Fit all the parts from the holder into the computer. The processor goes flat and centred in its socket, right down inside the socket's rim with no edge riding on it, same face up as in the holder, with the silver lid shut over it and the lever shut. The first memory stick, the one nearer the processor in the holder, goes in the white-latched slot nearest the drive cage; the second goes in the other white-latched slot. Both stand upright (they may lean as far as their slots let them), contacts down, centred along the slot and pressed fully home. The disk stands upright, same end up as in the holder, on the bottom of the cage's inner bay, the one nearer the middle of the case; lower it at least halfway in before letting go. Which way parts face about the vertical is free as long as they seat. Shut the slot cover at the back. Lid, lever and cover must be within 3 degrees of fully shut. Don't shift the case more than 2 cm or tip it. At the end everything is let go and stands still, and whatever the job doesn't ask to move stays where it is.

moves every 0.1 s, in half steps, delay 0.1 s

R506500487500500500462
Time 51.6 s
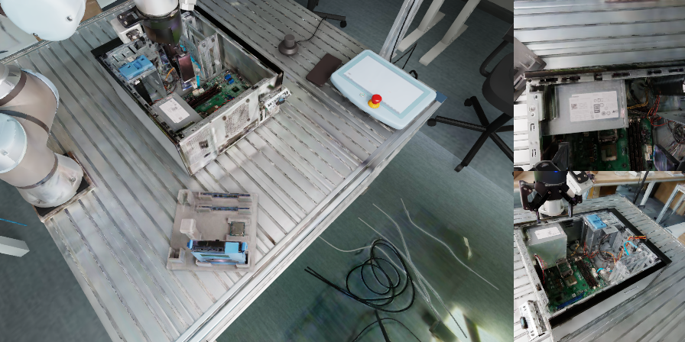C563 R454625375494600501439496579088

R512502476500500500462
R531504438500496500462
R548508407
R566512369500486500477
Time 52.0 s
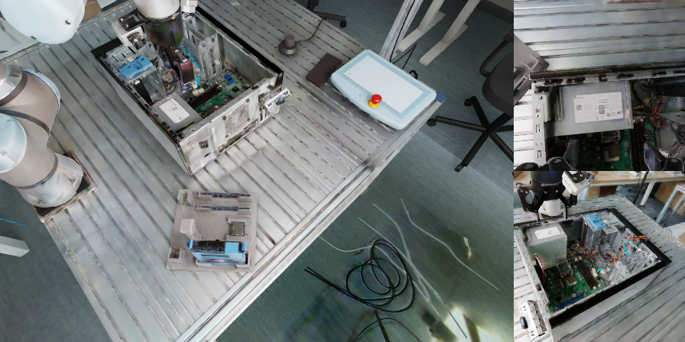C563 R456625371494600501439495579057

R581516343500480498493
R590516324500470498500
R594518313501460496500
R595520309501450496500
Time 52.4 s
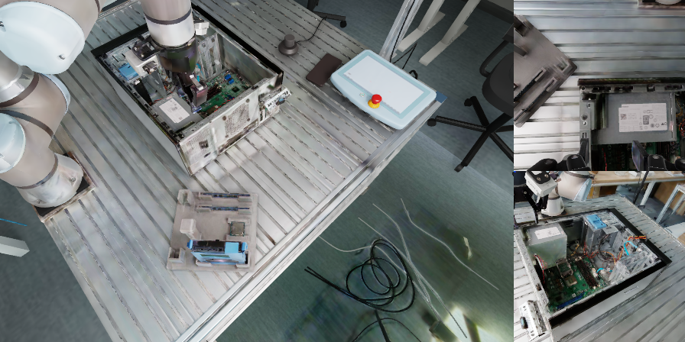C563 R466627352494600501432496573050

R595522305499440496500
R595524305501428494500
R597526305501420494500
R591526316501416494500
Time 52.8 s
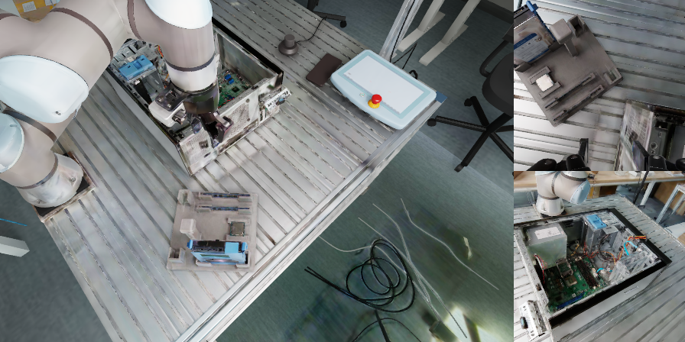C563 R477630329496600500415497553050

R585526330501414494500
R573522354501422494500
R563520375503428494500
R548516405503444496500
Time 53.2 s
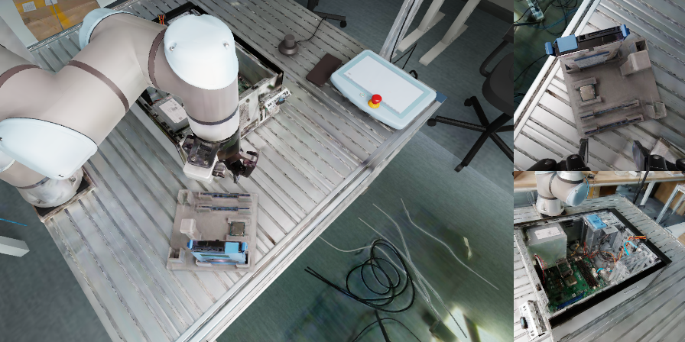C563 R487633310498600499402499521050

R536512429503456496500
R524508455500472498500
R514504474500484498500
R509502485500492500500
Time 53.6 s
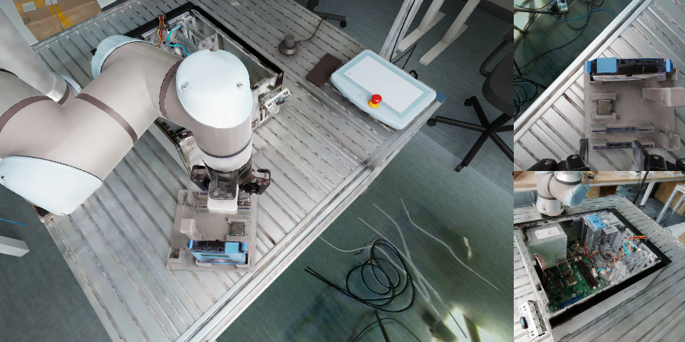C563 R491634302500600500400500504050

R505500493
R503500496
hold
hold
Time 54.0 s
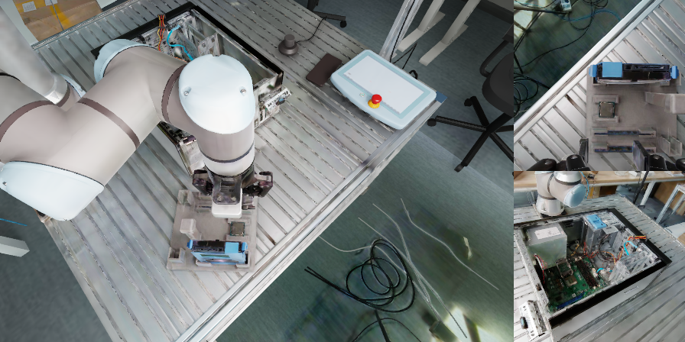C563 R491634301499600500400499503050

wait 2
R498514498
R498530498
R495574493
R493614491
R492644488500502500500
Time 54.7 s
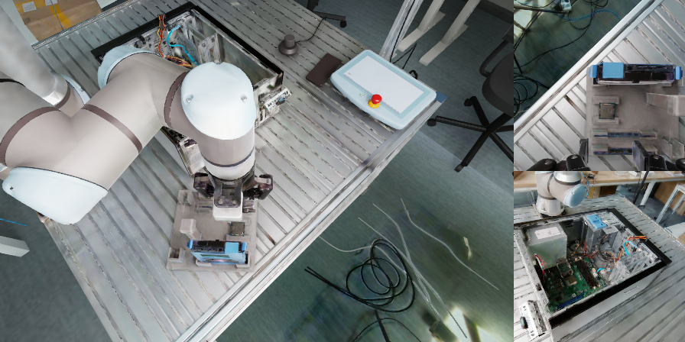C563 R491641300499600500400499503050

R490664486
R490656488
R489642490
R491610492
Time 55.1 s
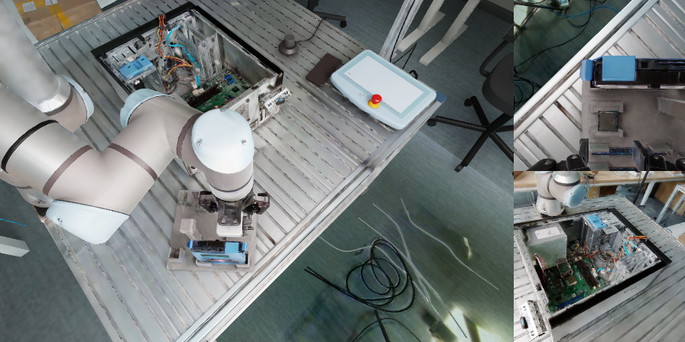C563 R490658299499600500400499503050

R493584495
R494554497
R496532499
R498518500
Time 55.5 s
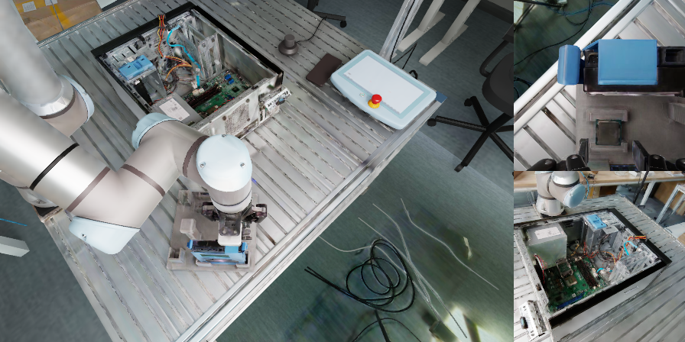C563 R490667298499600500400499503050

R498510500
R500504500
hold
hold
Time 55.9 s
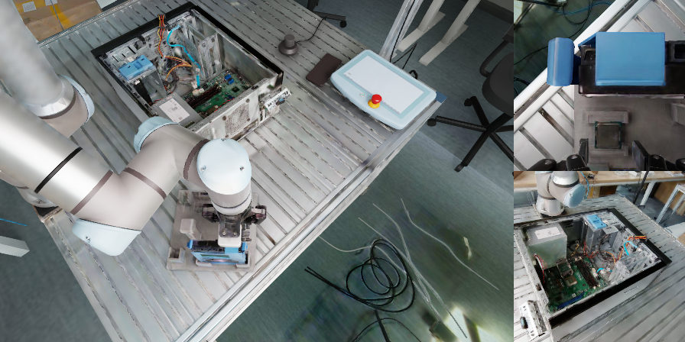C563 R490669298499600500400499503050

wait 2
R500510500500502500494
R500522500500502500494
R500540498500502500494
R498554498
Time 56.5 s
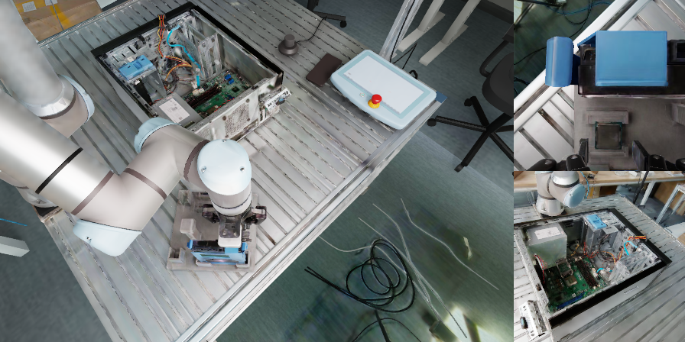C563 R490670298499600500400499504045

R498556498
R498552498
R498540498
R498530500
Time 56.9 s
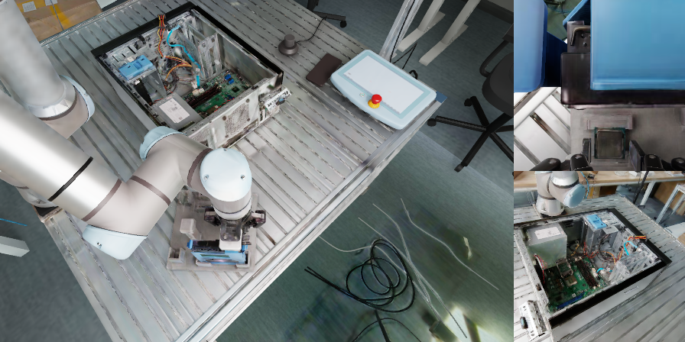C563 R489676298499600500400499504044

R500520500
R500512500
R500508500
R500504500
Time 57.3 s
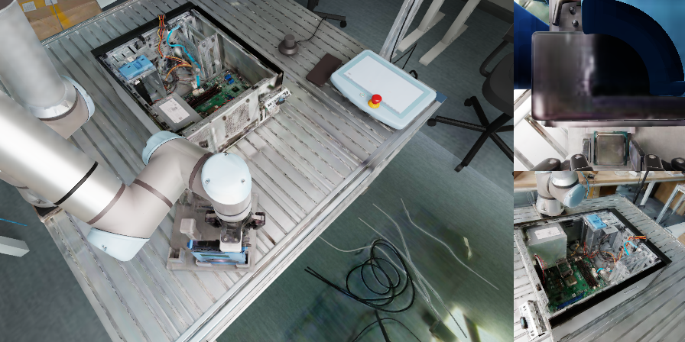C563 R489678298499600500400499504044

hold
hold
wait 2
R500500500500500500476
R500500500500500500476
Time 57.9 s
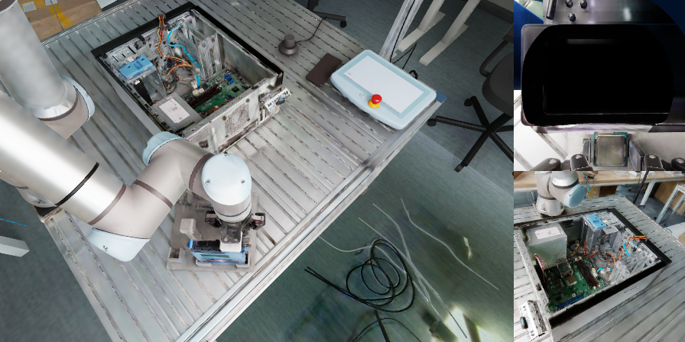C563 R489679298499600500400499504044

R500500500500500500476
hold
R500500500500500500483
R500500500500500500483
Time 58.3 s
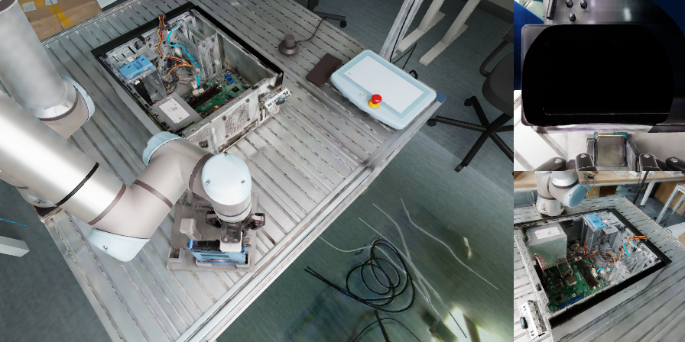C563 R489679298499600500400499504037

R500500500500500500483
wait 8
R500484500
R500468500
R500420500
R502376498
R502332498
R500300498
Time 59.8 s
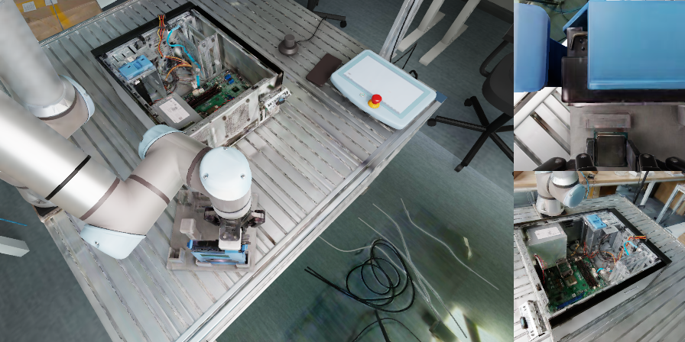C563 R489666298499600500400499504037

R498284512498502498490
R494274525498506498490
R484298572498516498490
R475324615500526498490
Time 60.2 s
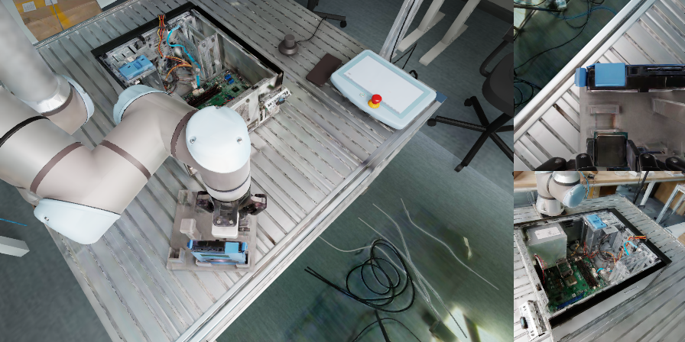C563 R489641301500600500400499507037

R466374659500536500490
R460418690500544500490
R455452709500550500490
R453474721500552500490
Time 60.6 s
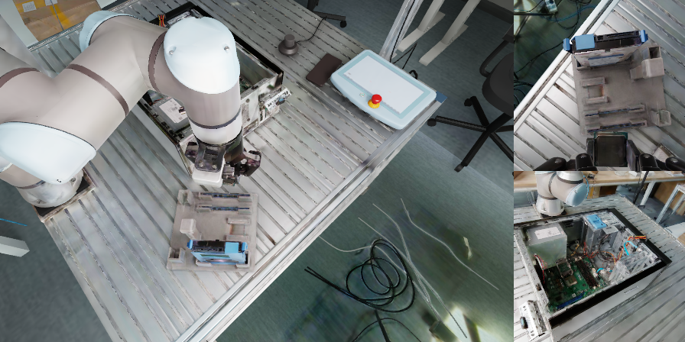C563 R486630319500600500402500521037

R450488725500554500490
R450494727500554500490
R450496729500554500490
R450498729500554500490
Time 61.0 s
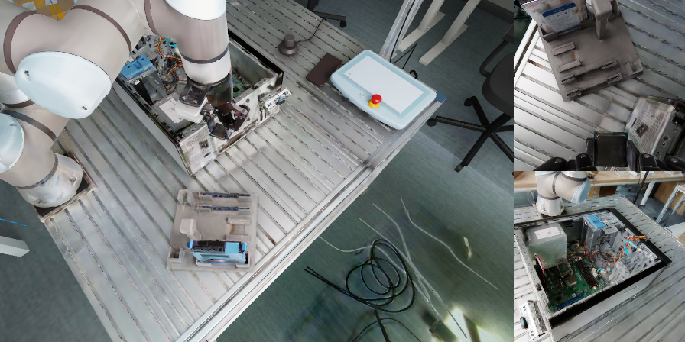C563 R480629346500600500409499543037

R448500729500554500490
R448504729498554500490
R452538715498550500490
R456570702498548500490
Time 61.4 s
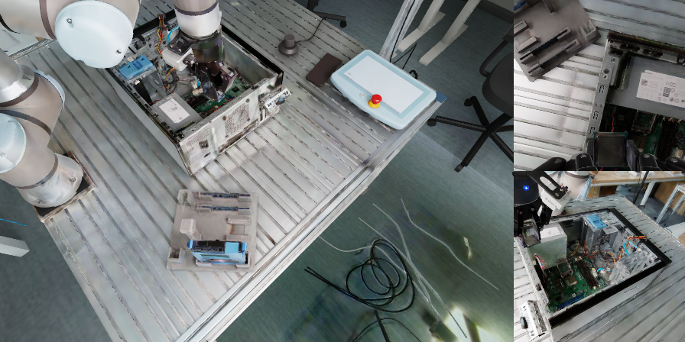C563 R474630376499600500423499564037

R468622657500536498490
R475664615500526500490
R482686570500516500490
R490694539500510500490
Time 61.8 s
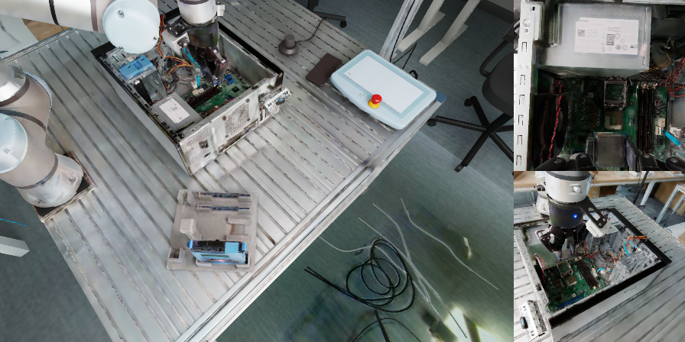C563 R471644391500600500431500572037

R493674519
R494654509
R495618503
R498588502
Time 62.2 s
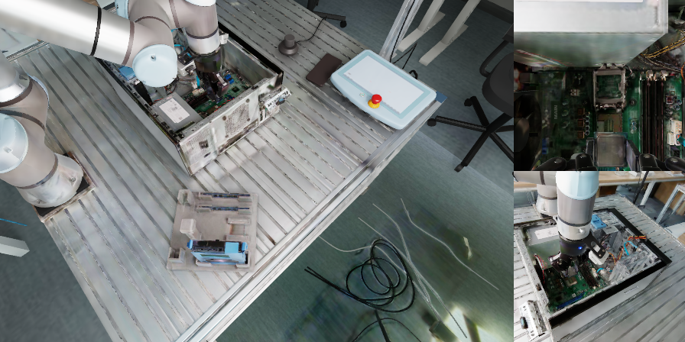C563 R470665394500600500433500574037

R498556502
R498532500
R500516500
R500508500
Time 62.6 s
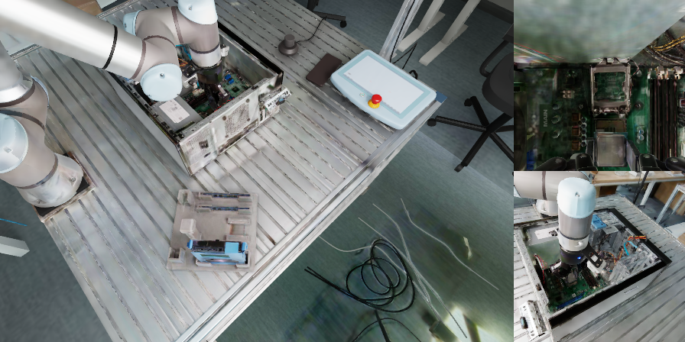C563 R470671394500600500433500574037

hold
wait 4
R496510499
R494520497
R492528497
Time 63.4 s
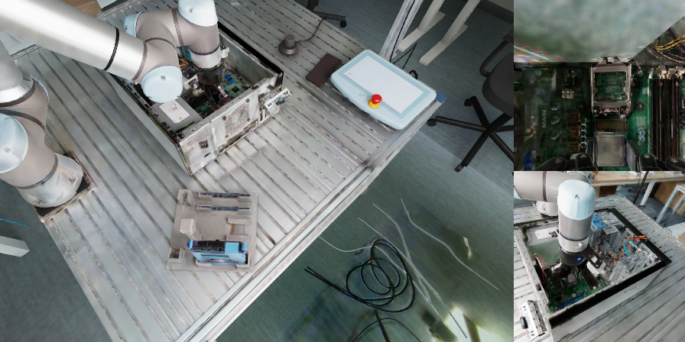C563 R470672394500600500433500574037

R493530495
R495526495
R496522497
R498514498
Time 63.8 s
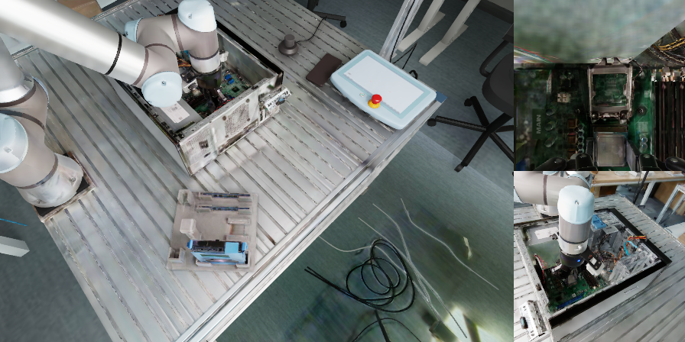C563 R469676393500600500433500574037

R500510498
R500504498
hold
hold
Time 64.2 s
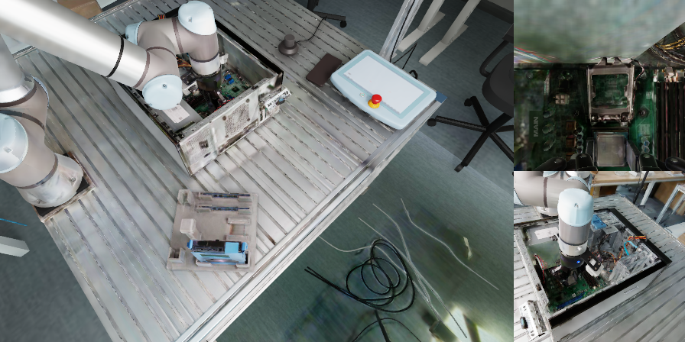C563 R469677393500600500433500574037

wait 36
R498502500
R496502497
R500502500
R502502500
hold
hold
hold
hold
hold
hold
hold
hold
hold
hold
hold
hold
hold
hold
hold
hold
R498500500
R496500499
hold
hold
hold
hold
hold
hold
hold
hold
hold
hold
hold
hold
hold
hold
hold
hold
R502500500
hold
hold
hold
hold
hold
hold
hold
hold
hold
hold
hold
hold
hold
hold
hold
hold
hold
R500500500500500500514
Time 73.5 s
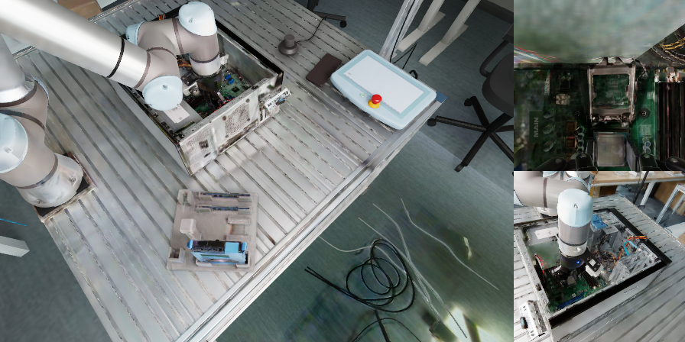C563 R469677393500600500433500574037

R500500500500500500506
R500500500500500500506
R500500500500500500506
hold
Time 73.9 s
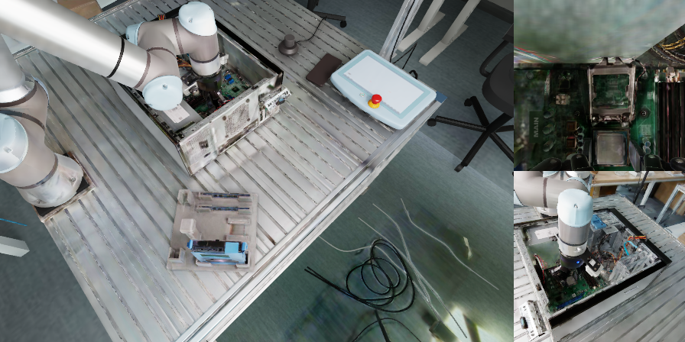C563 R469677393500600500433500574043

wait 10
R500486500
R498474498
R477458482490500511500
R457444465483500519500
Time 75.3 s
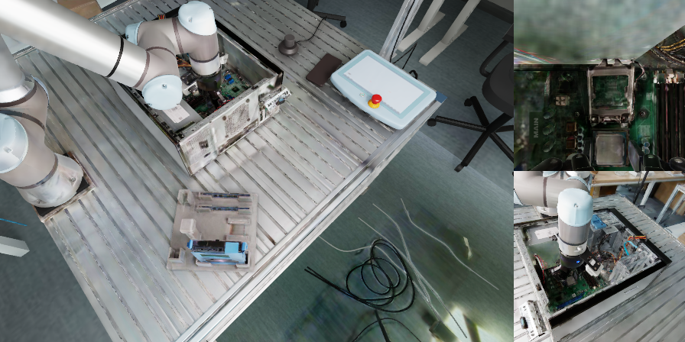C563 R468676393499600500433499574043

R436452447470500532525
R420462434463500540525
R421480436463500540525
R429494442466500535525
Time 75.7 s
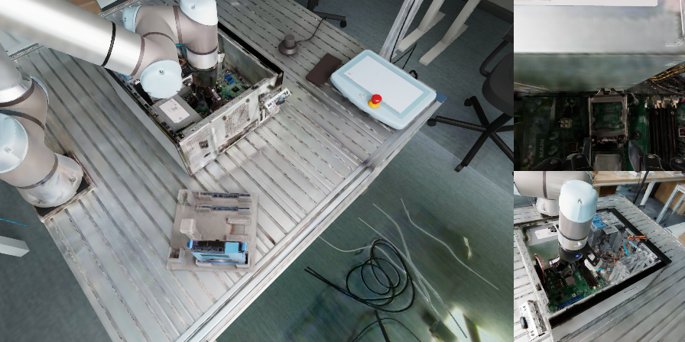C563 R460671385484598486433500574063

R446512457475500526510
R459526467483500517500
R473530477490500511500
R482532485495500505500
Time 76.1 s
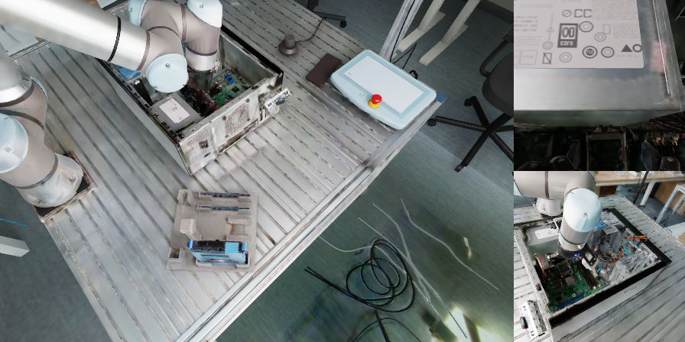C563 R455672381476595478433500574068

R487524490
R493516495
R497510495
R498506498
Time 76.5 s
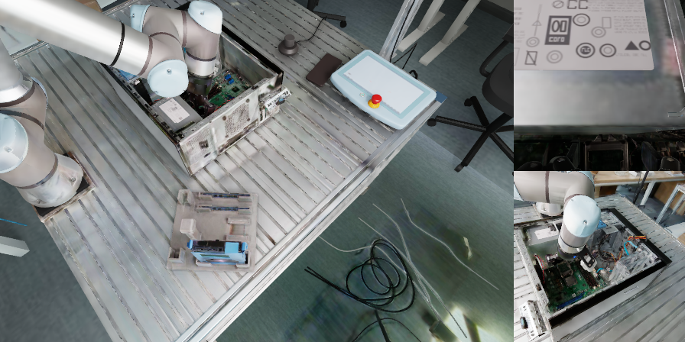C563 R453675380475594477433500574068

R500504498
hold
hold
hold
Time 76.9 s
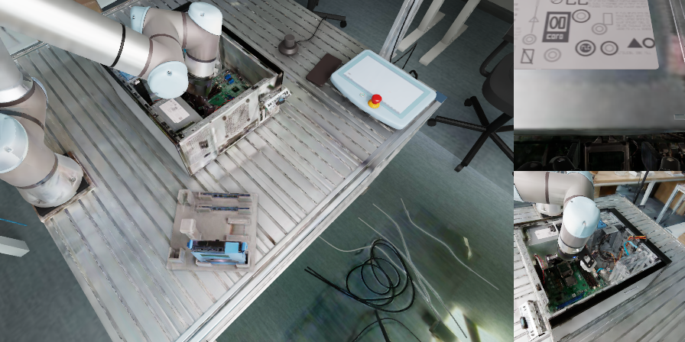C563 R453675380475594477433500574068

R500500500500500500477
R500498500500500500477
R500498500500500500477
hold
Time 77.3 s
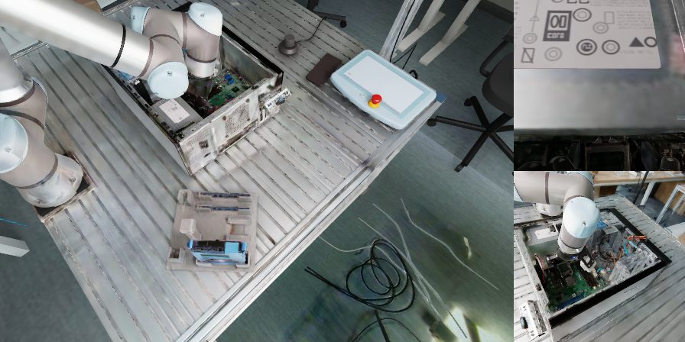C563 R453675380474594477433500574057

R500498500500500500488
R500498500500500500488
R500498500500500500488
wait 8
R504490503
R505480507
R512468512
R517458517
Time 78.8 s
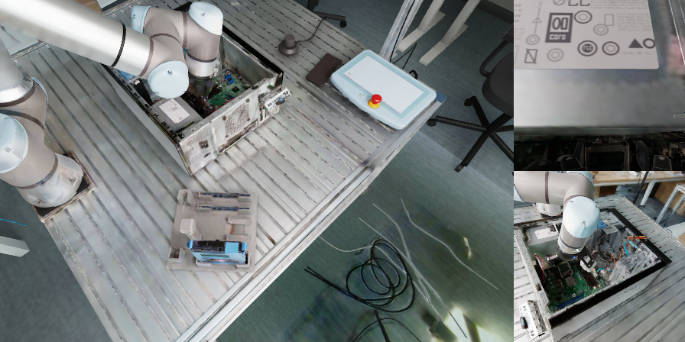C563 R453674380474594477433500574058

R525456522
R530454527
R534458530
R535464532
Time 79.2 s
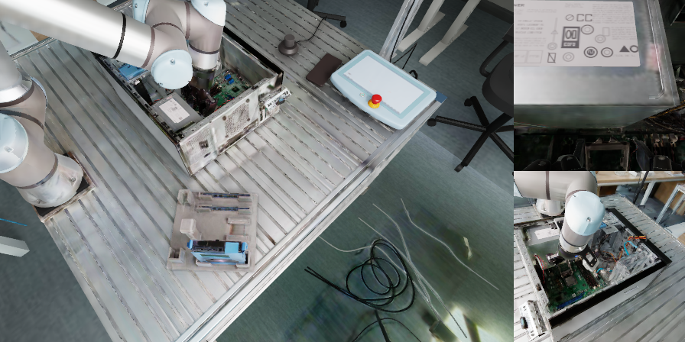C563 R456668383474594477433500574057

R532472530
R528480527
R521486520
R514490514
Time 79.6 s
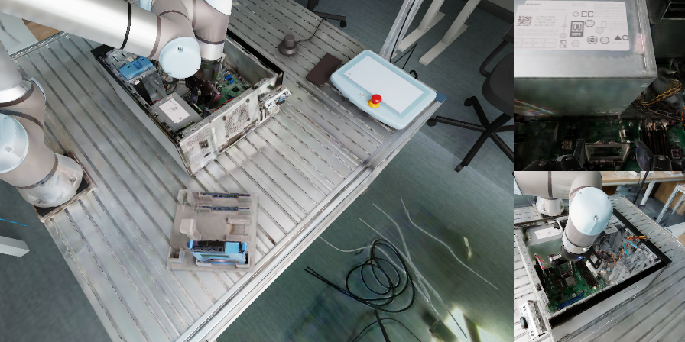C563 R459666386474594477433500574057

R509494510
R505496505
R503498505
R504498503
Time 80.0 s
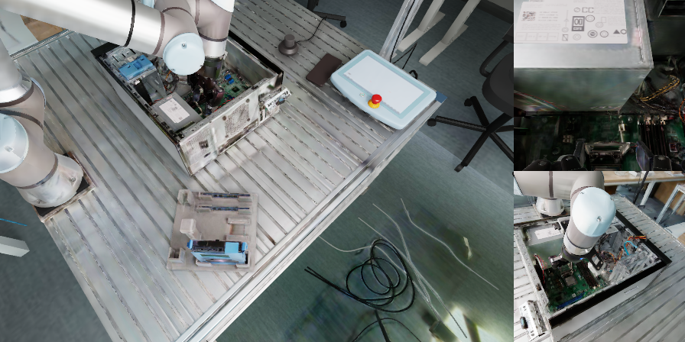C563 R460666387474594477433500574057

R504498503
R504498503
R502498502500500500514
R502498502500500500511
R502498502500500500511
R500498500500500500511
